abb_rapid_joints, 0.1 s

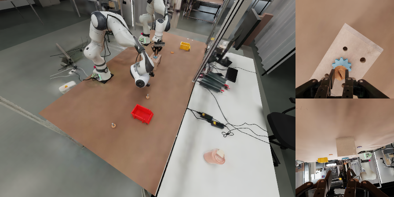R joints 17 27 -30 -114 67 82 40, 508 -375 212, -22 90 -37, -97 -20 10, 35. L joints -30 29 -26 -99 14 123 -10, 411 11 182, -1 0 -100, -76 -64 1, 25. Camera 853 -1147 882, -23 55 -80, 88 46 6
T_ROB_R: MoveAbsJ [16.6,27.5,-30.0,-113.9,67.2,82.5,40.1], vmax, fine, tool0;
T_ROB_R: g_MoveTo 34.6;
T_ROB_L: MoveAbsJ [-29.7,28.8,-26.0,-98.9,14.2,123.0,-10.3], vmax, fine, tool0;
T_ROB_L: g_MoveTo 24.8;

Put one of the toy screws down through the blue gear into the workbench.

T_ROB_L: MoveAbsJ [-29.9,30.1,-25.6,-99.5,14.8,124.2,-10.7], vmax, fine, tool0;
T_ROB_L: g_MoveTo 0.3;
